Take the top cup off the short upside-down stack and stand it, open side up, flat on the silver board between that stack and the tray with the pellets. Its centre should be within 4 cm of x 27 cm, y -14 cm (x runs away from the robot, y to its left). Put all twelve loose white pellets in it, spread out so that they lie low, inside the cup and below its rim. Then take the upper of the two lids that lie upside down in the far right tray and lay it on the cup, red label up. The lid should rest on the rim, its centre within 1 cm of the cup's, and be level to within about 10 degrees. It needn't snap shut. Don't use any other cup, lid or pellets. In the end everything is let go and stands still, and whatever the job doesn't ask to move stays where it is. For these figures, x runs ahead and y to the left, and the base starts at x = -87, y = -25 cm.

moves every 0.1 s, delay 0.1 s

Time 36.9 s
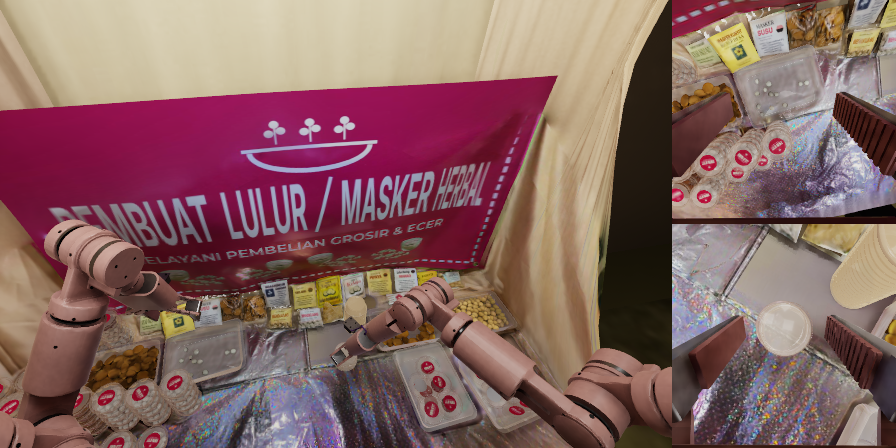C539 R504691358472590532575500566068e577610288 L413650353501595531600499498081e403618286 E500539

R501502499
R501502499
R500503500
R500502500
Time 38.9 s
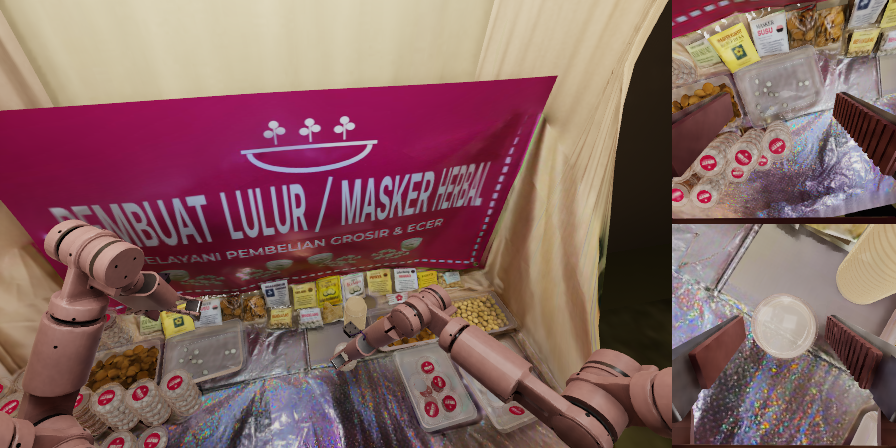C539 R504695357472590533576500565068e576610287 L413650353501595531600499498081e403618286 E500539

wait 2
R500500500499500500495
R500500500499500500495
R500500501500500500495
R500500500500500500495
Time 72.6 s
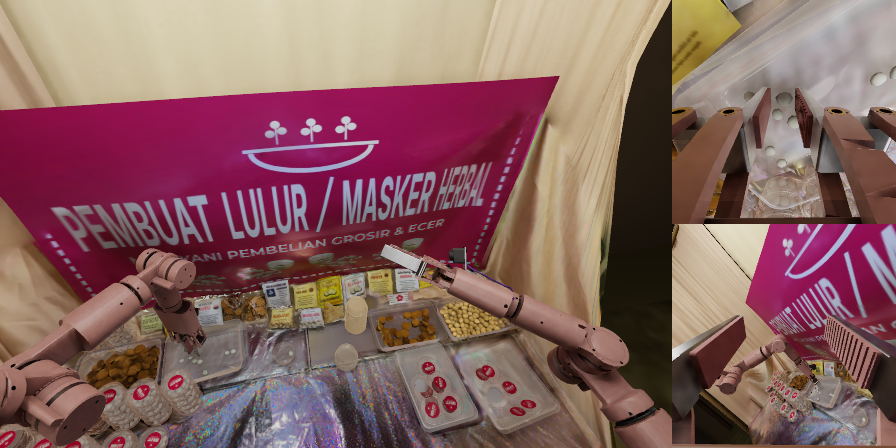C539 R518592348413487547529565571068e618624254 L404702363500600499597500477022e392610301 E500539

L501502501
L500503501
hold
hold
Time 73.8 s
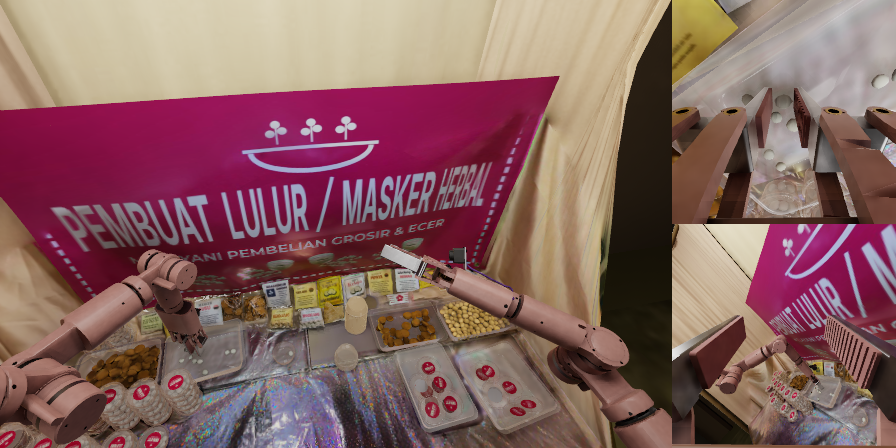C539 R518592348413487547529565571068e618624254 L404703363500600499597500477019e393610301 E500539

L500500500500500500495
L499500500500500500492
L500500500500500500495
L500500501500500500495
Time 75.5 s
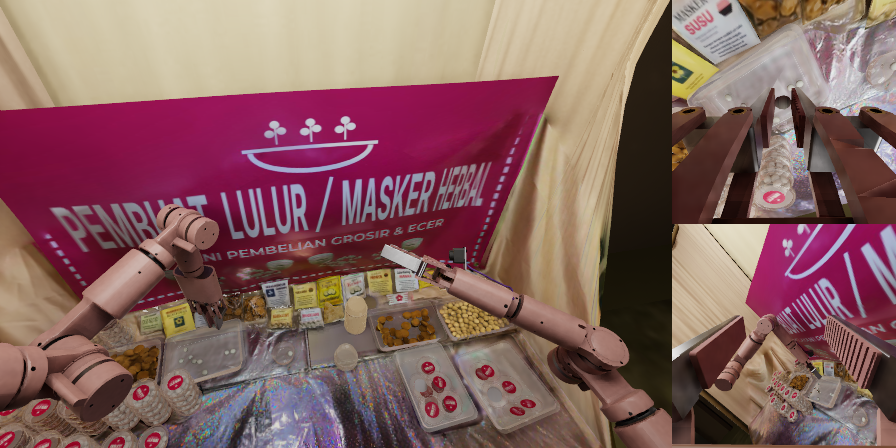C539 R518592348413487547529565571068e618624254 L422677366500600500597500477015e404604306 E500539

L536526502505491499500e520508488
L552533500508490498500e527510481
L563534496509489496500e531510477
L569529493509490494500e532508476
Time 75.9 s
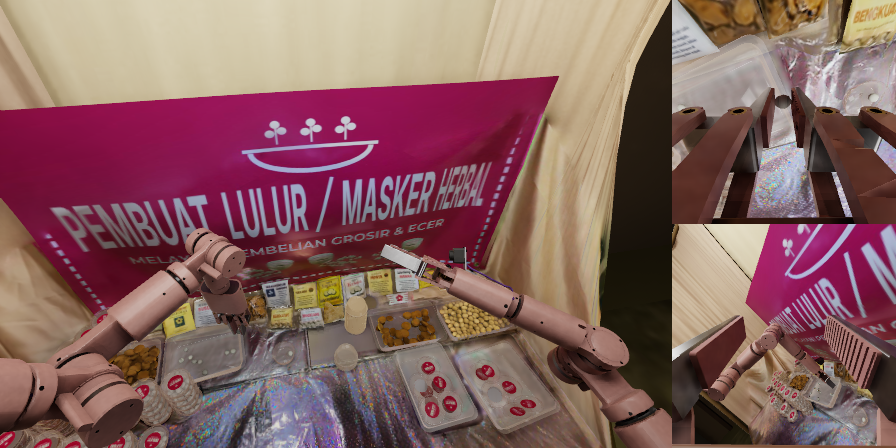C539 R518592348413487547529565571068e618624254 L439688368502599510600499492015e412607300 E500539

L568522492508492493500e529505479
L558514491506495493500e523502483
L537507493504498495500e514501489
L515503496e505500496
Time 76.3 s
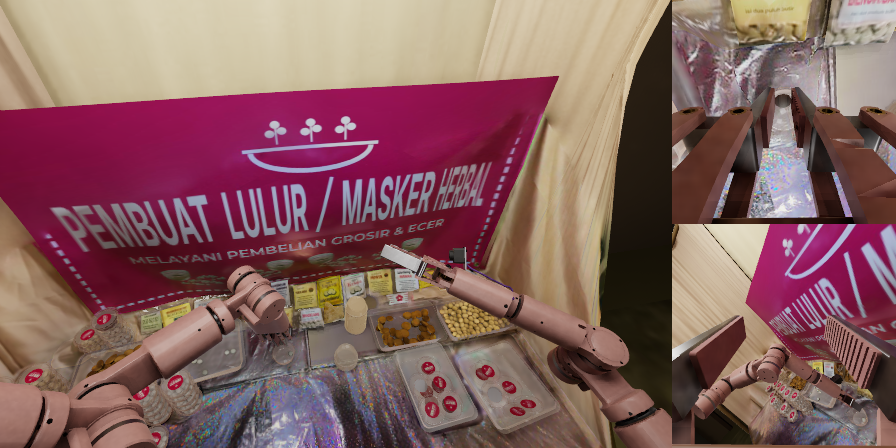C539 R518592348413487547529565571068e618624254 L464695365510597521599490502015e422609292 E500539

L503501498
hold
hold
hold
L500500500500500500514
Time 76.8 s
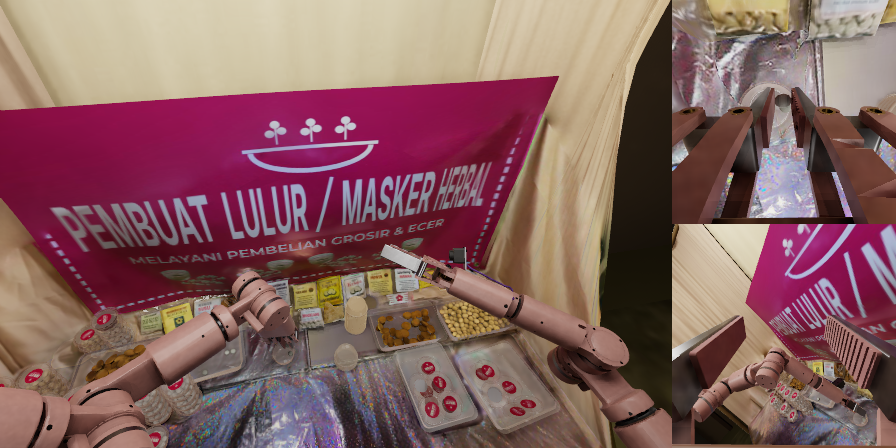C539 R518592348413487547529565571068e618624254 L467696364511597522599489502015e423609291 E500539

L500500500500500500508
L499500500500500500505
hold
hold
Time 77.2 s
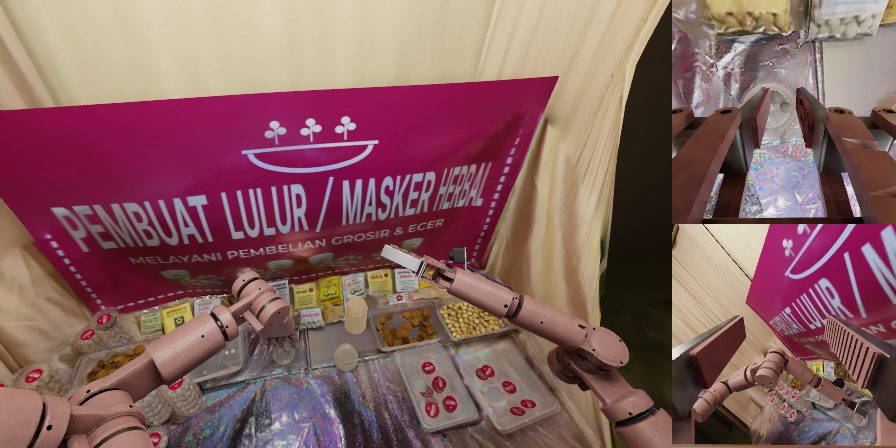C539 R518592348413487547529565571068e618624254 L467696364511597522599488502024e423610291 E500539

hold
L484484495496495502500
L468469490493490504500
L464463491493488503500
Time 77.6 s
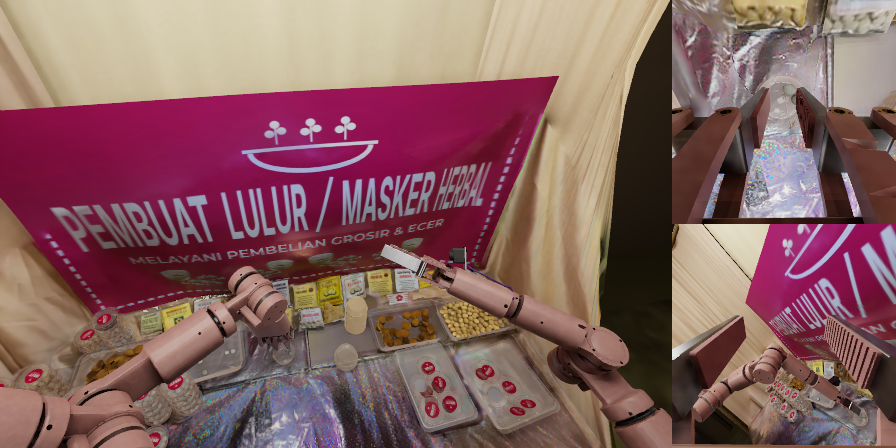C539 R518592348413487547529565571068e618624254 L461692361507598518599491507024e422610291 E500539

L464463491493488503500e489499510
L464462491493489503500e487497514
L462462492494490504500
L479478496497493502500
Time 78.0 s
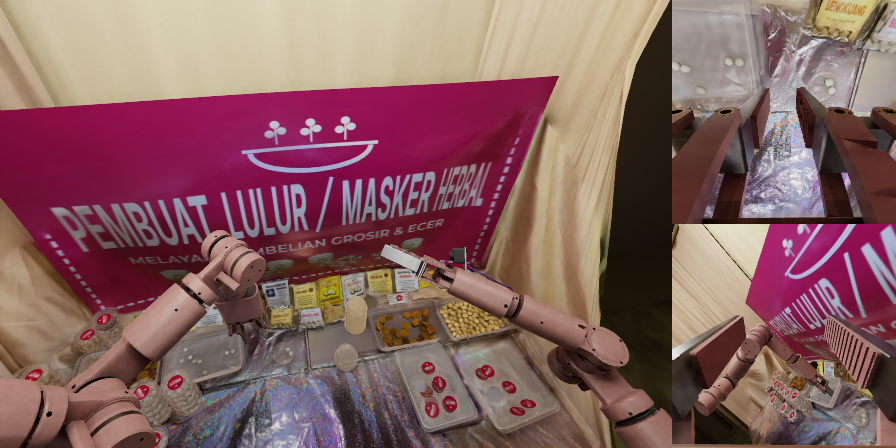C539 R518592348413487547529565571068e618624254 L445676357499600508597499525024e420609294 E500539

L496494501
hold
hold
L493509498498501500500e493502501
L474532492493502499500e477507502
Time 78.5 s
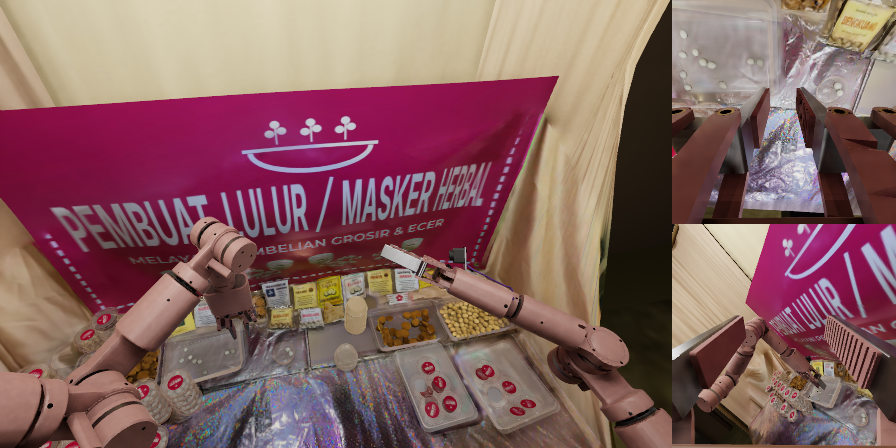C539 R518592348413487547529565571068e618624254 L441673357498600506596501529024e417608296 E500539

L451554485489502498500e459511502
L438560479487500497500e450512500
L439551478489498496500e453508499
L457531485494497497500e468505498
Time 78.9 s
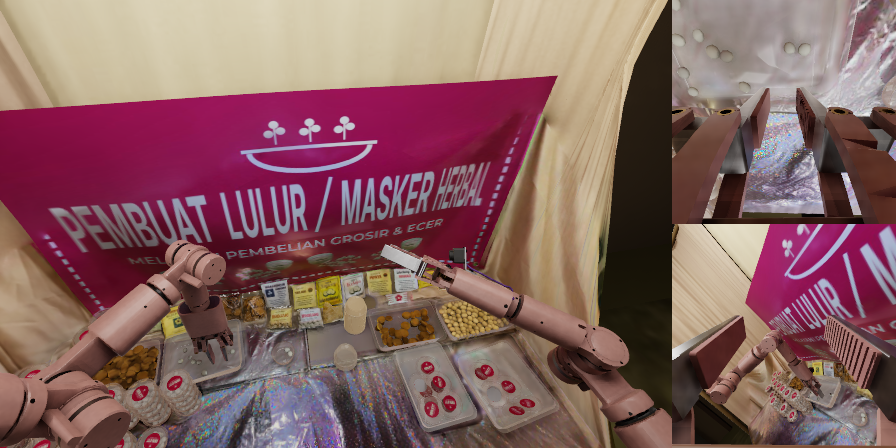C539 R518592348413487547529565571068e618624254 L422694351502600491596500526024e404611297 E500539

L481512493497498499500e487502499
L496502499
hold
hold
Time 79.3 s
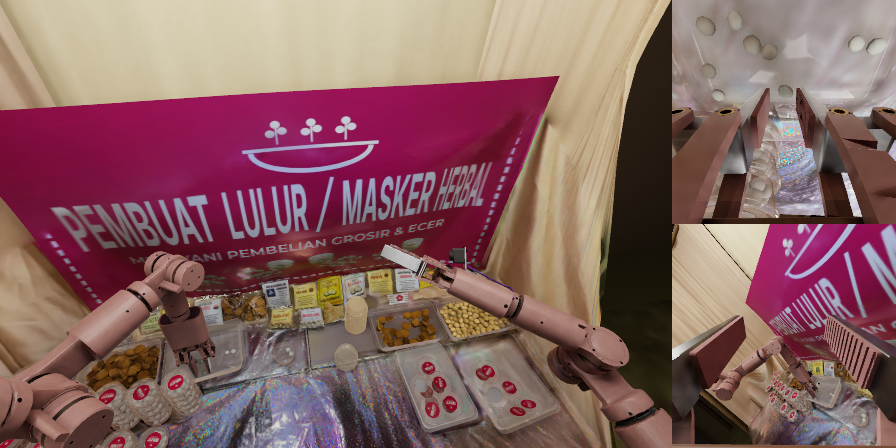C539 R518592348413487547529565571068e618624254 L414699348504599486596500529024e397612297 E500539

hold
L501501501
L501502501
L500502501
L500502502501501500500
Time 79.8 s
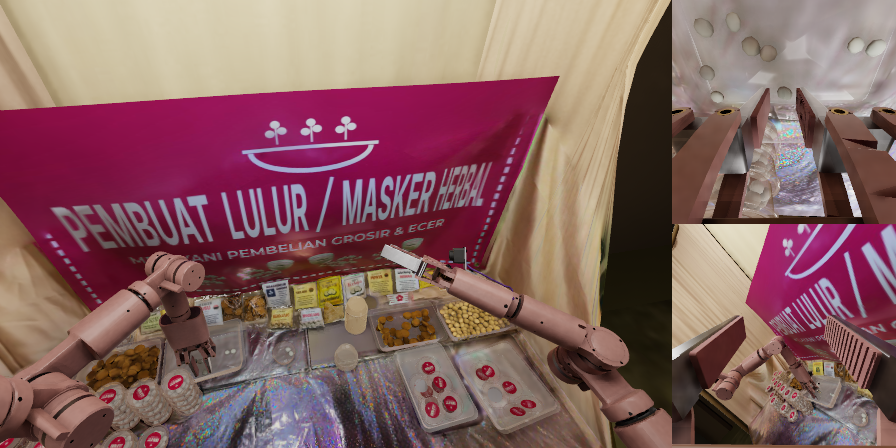C539 R518592348413487547529565571068e618624254 L414700348504599486596500529024e397612297 E500539

L500502501
L500502500
L500502500
L501502500
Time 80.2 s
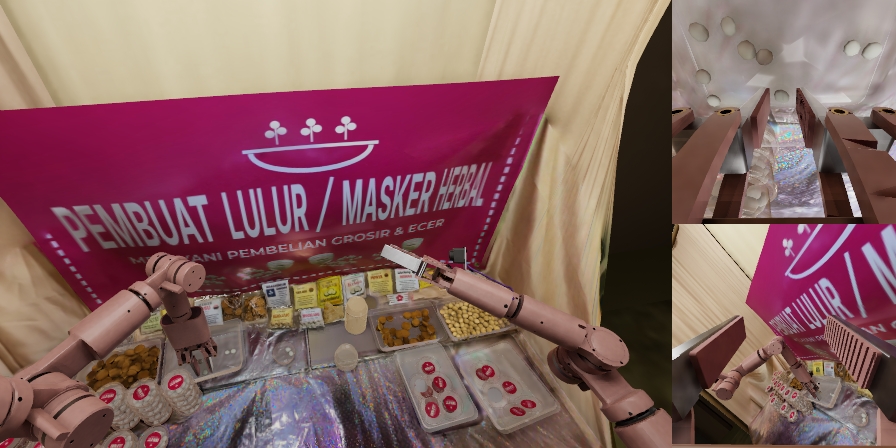C539 R518592348413487547529565571068e618624254 L415700349504599487596500528024e397612297 E500539

L500503500
L500503500
L500503500
L500503500
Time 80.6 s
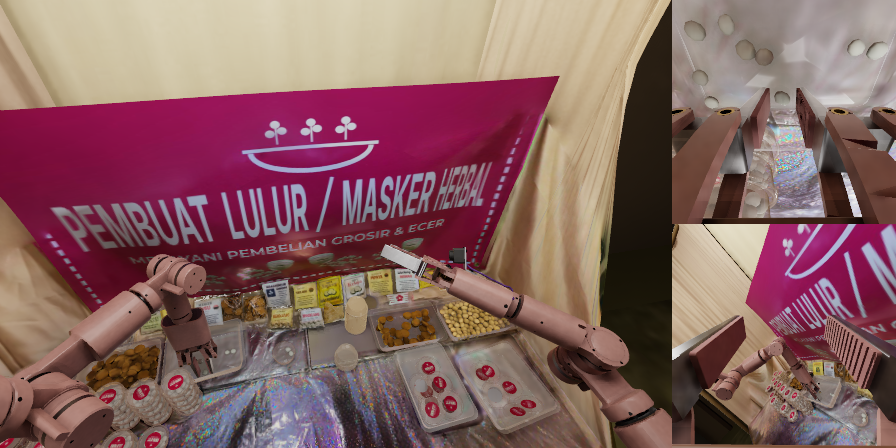C539 R518592348413487547529565571068e618624254 L414702348504599487596500528024e397612297 E500539

L500502500
hold
hold
hold
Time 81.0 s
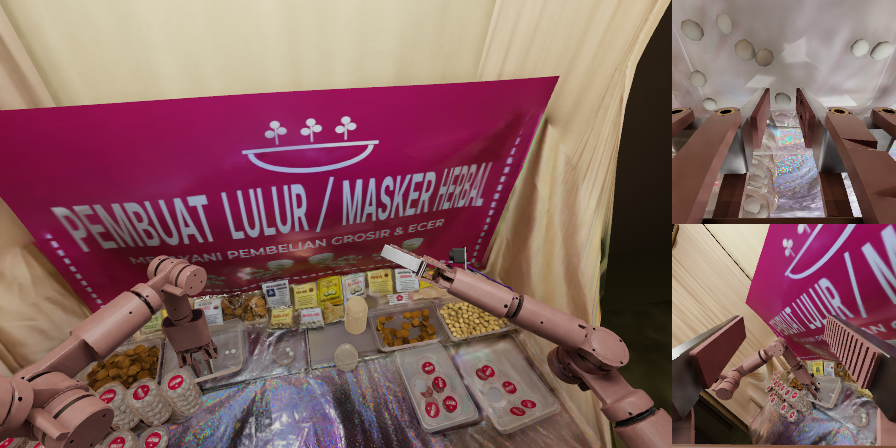C539 R518592348413487547529565571068e618624254 L414702348504599487596500528024e397612297 E500539

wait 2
L500501500500500500495
L500501500500500500495
L500500500500500500490
L500500500500500500490
L500500500500500500491
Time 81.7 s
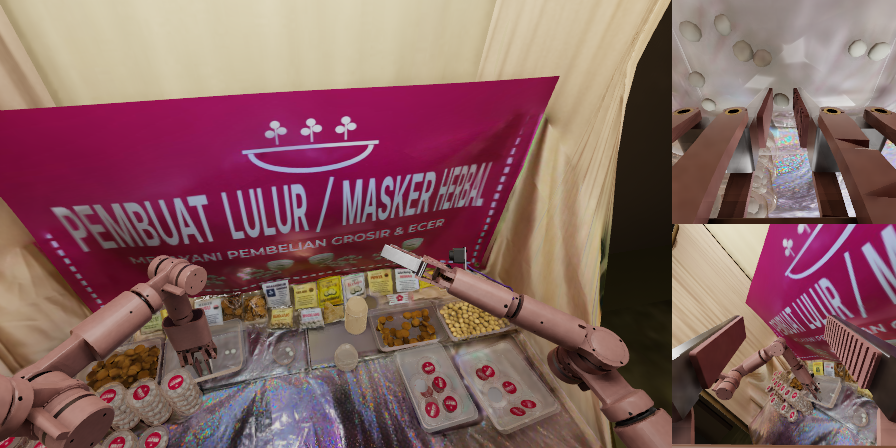C539 R518592348413487547529565571068e618624254 L415702349504599487596500528016e397612298 E500539

L500500500500500500494
L500500500500500500495
L499500500500500500495
L504479501500500500505
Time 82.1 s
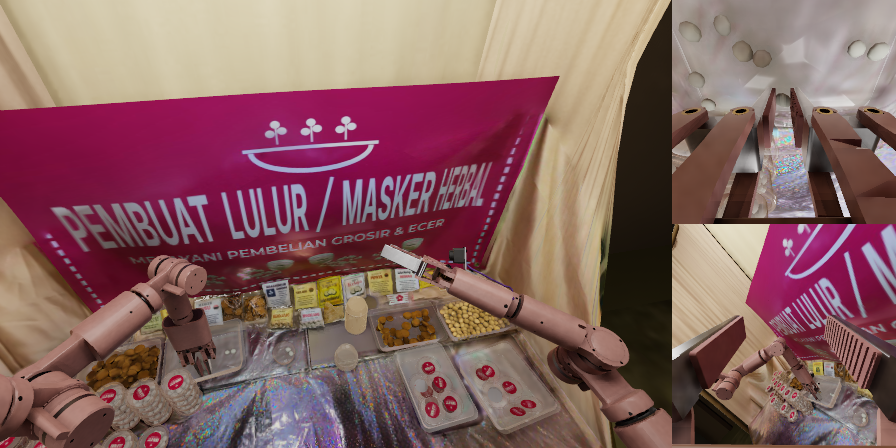C539 R518592348413487547529565571068e618624254 L415702349504599487596500528013e397612298 E500539

L508458502
L522456507
L532461510
L537463511
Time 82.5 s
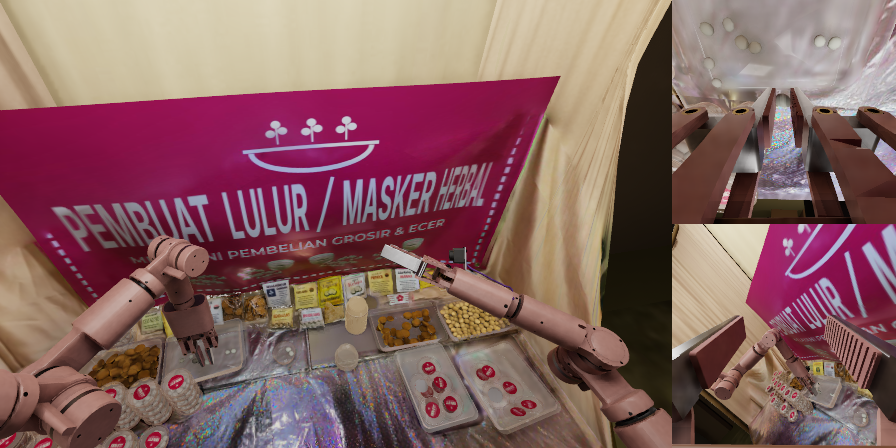C539 R518592348413487547529565571068e618624254 L421688350504599486596500528013e401610299 E500539

L537463511
L521478507
L506494503
hold
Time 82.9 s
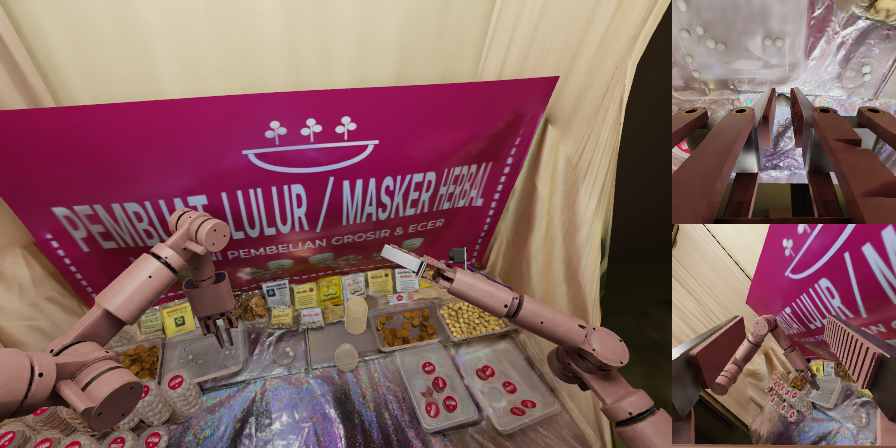C539 R518592348413487547529565571068e618624254 L433676353505599487596499527013e408604304 E500539

hold
hold
L503504501501500501500e502501498
L511515505505501502500e506505493
L523527508509503502500e510510486
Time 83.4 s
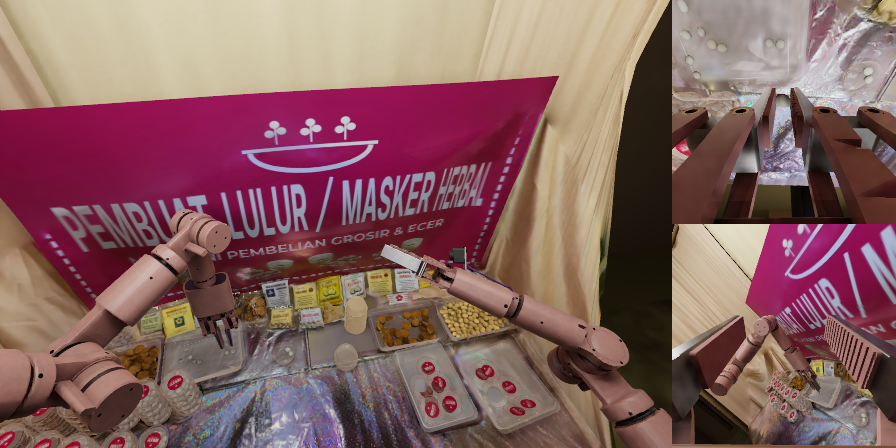C539 R518592348413487547529565571068e618624254 L433678354503599489596500527013e409605303 E500539

L535534508512506501500e514514480
L547534507514508500500e516515476
L554530504515509498500e516514475
L556522500514510496500e514512475
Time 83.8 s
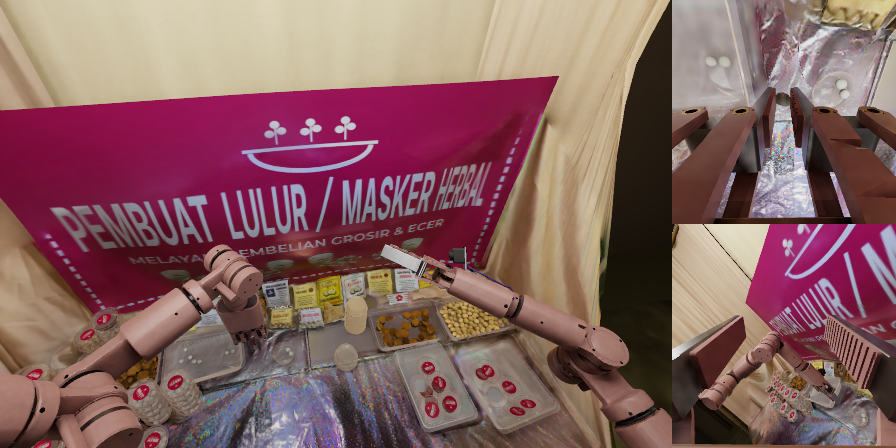C539 R518592348413487547529565571068e618624254 L450691359503600509598495518013e414610296 E500539

L549514496511508496500e512509480
L532507496506505497500e508505488
L513503497502502498500e503502495
L503501499
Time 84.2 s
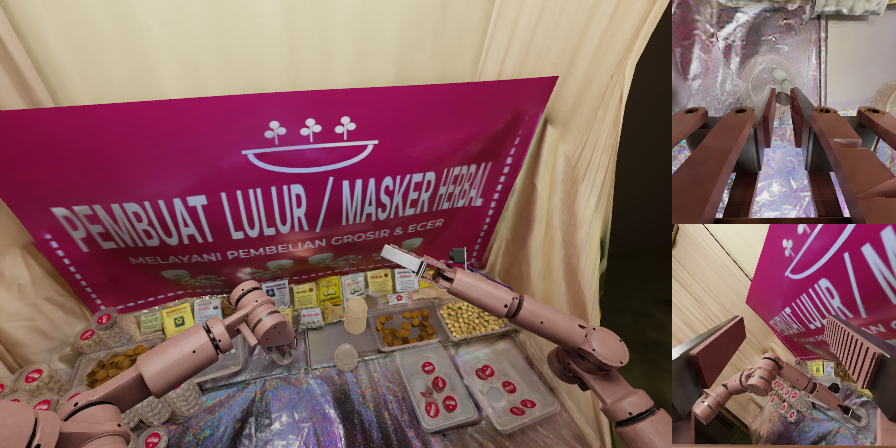C539 R518592348413487547529565571068e618624254 L467696357510597521599488508013e419613289 E500539

hold
hold
hold
L500500500500500500514
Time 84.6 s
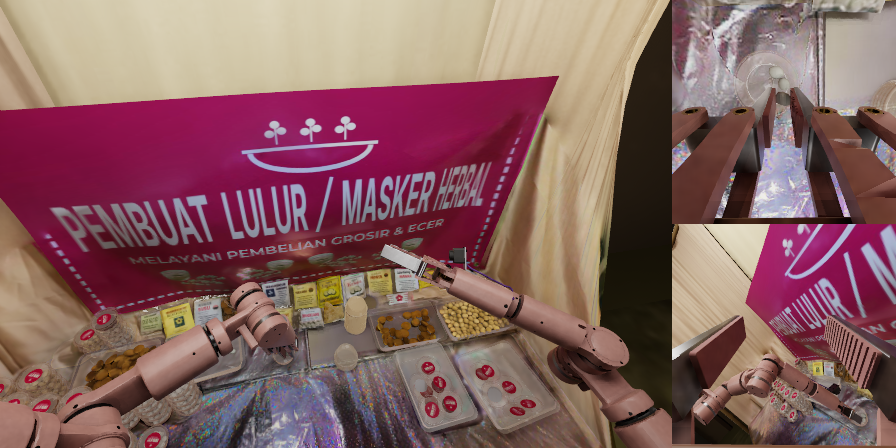C539 R518592348413487547529565571068e618624254 L467696357510597522599488508013e419613288 E500539

L500500500500500500510
L499500500500500500507
hold
hold
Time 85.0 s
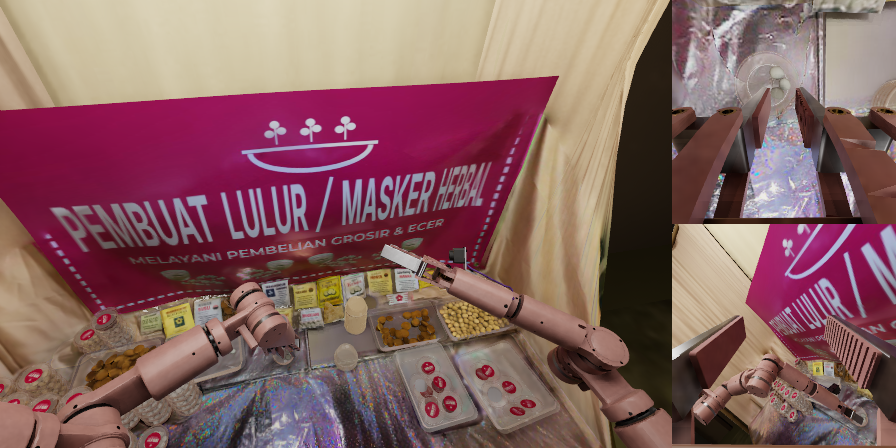C539 R518592348413487547529565571068e618624254 L467696357511597522599488508022e419613288 E500539

hold
L484484495497497502500
L468468491494493504500
L464463491493491504500
L463463490493491504500
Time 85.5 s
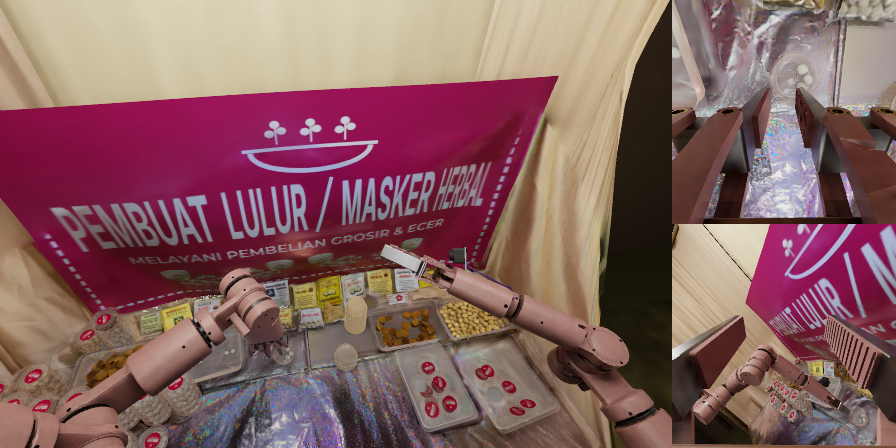C539 R518592348413487547529565571068e618624254 L458688355505599516599493515022e417614289 E500539

L463463491493491503500e489495514
L464462491493491503500e488494517
L479478497497495502500
L496494501
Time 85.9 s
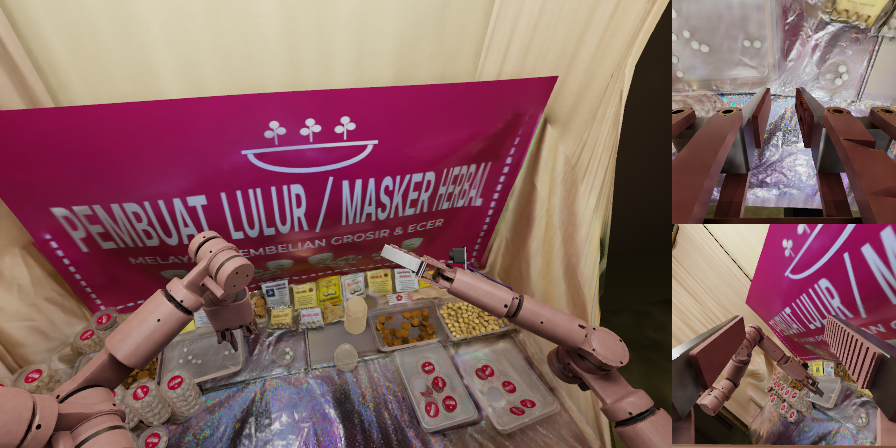C539 R518592348413487547529565571068e618624254 L443673351498600507596500528022e414612293 E500539

hold
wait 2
L491508503499501501500e494500502
L468527512497502501500e479501507
L438547520495503501500e462501511
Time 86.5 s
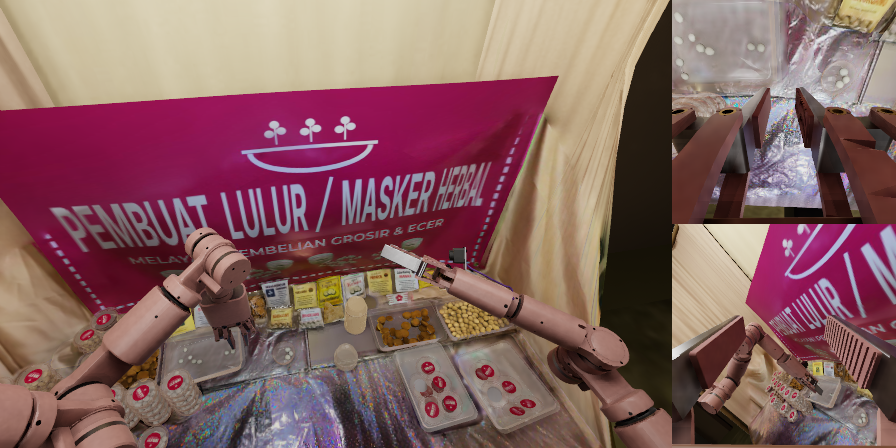C539 R518592348413487547529565571068e618624254 L439675352498600506596501527022e411611295 E500539

L414554523495501500500e451499512
L406549522496497499500e449495512
L416536517498495498500e456493509
L443519511500496499500e471495505
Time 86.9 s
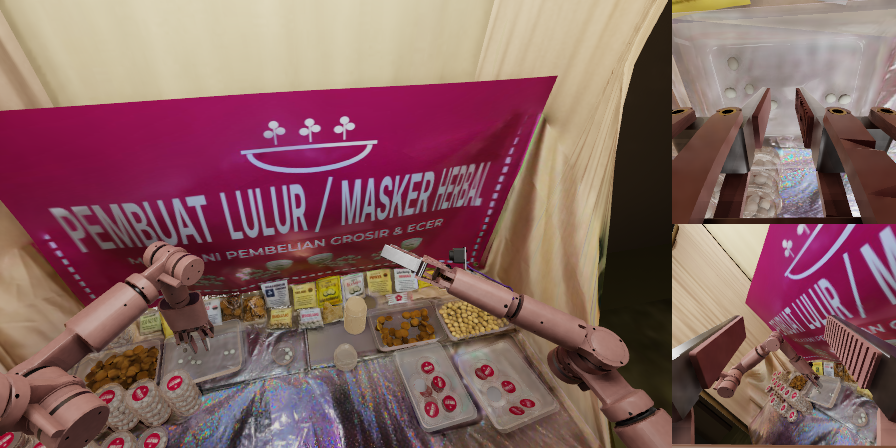C539 R518592348413487547529565571068e618624254 L406696361499600499596501526022e394611299 E500539

L477506504e488498501
L496501501
hold
hold
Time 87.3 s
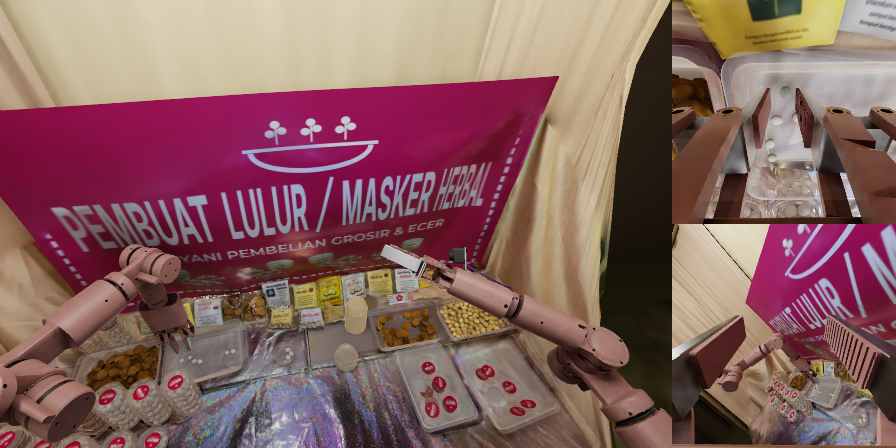C539 R518592348413487547529565571068e618624254 L396700364500600499596501529022e388610301 E500539

hold
L500500501
L501501502
L501502502
L500502502501501500500
L500502502
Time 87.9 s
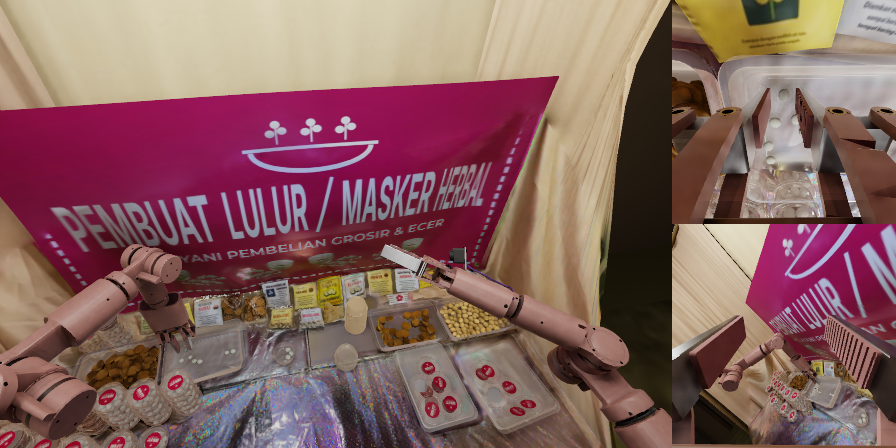C539 R518592348413487547529565571068e618624254 L396700364500600500596500529022e388609301 E500539

L501501501
L501502500
L500503501
L500503500
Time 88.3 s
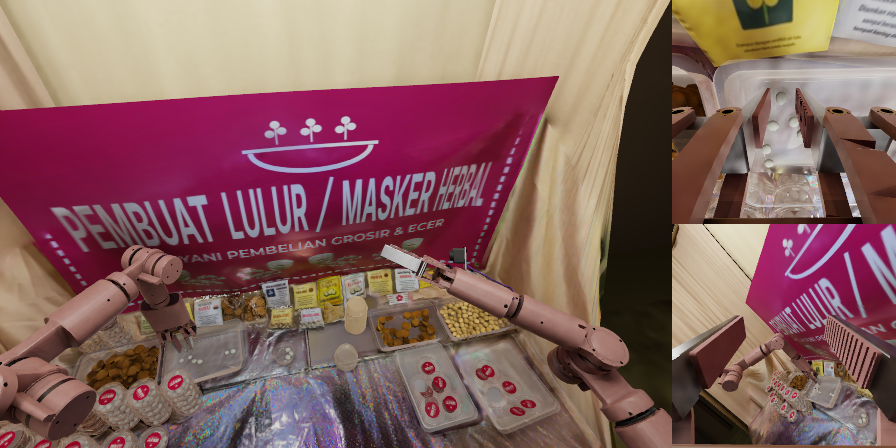C539 R518592348413487547529565571068e618624254 L397701365500600500596500528022e388609301 E500539

L500502500
L500502501
L500503500
L500503500
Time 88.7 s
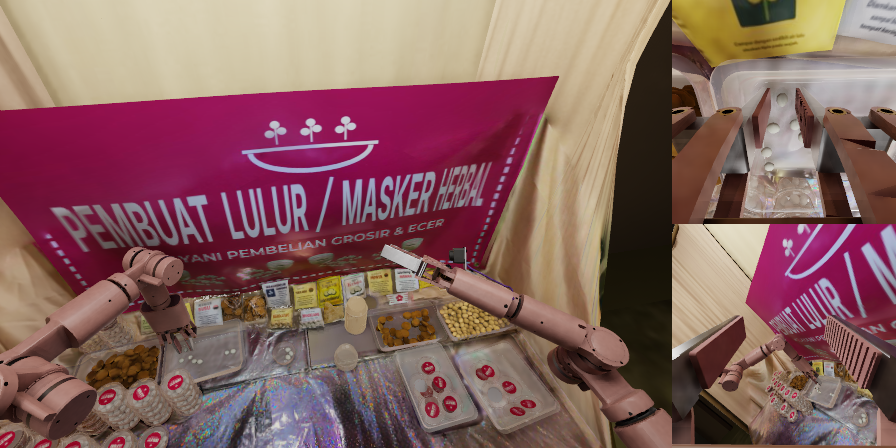C539 R518592348413487547529565571068e618624254 L396702365500600500596500528022e388609301 E500539

L500503500
hold
hold
hold
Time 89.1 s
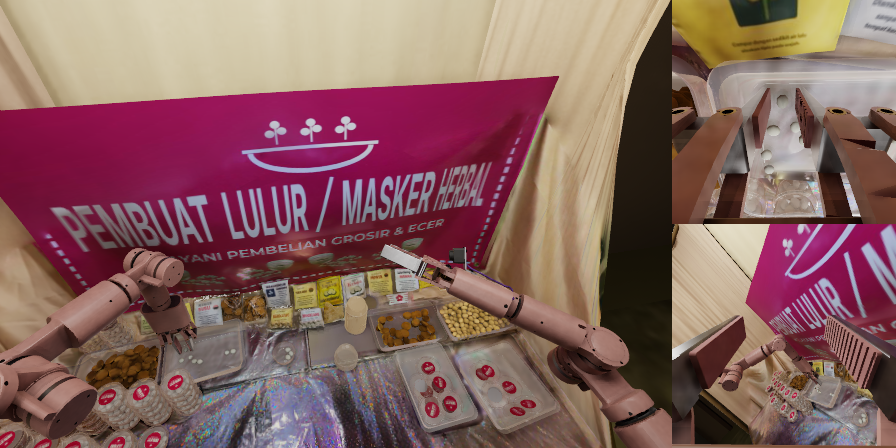C539 R518592348413487547529565571068e618624254 L396703365500600500596500528022e388609302 E500539

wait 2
L500500500500500500495
L500500500500500500495
L500500500500500500490
L500500500500500500490
L500500500500500500492
